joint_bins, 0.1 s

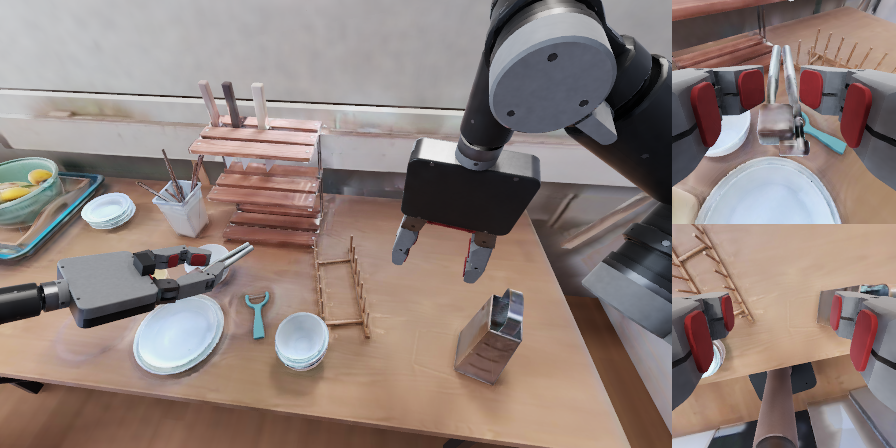R joints -12 109 -148 71 52 -121 -87, 435 -181 279, 18 -7 -98, -36 -93 1, 106. L joints -90 -76 89 -124 -51 73 30, 524 267 167, 60 -62 -50, -72 -70 1, 24. Torso joints 84. Base. Camera 78 -1 741, 71 0 -71, -1 -100 0

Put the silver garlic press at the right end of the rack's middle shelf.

128 128 128 128 128 128 128 255 128 128 128 128 128 128 128 57 128 127 124 128
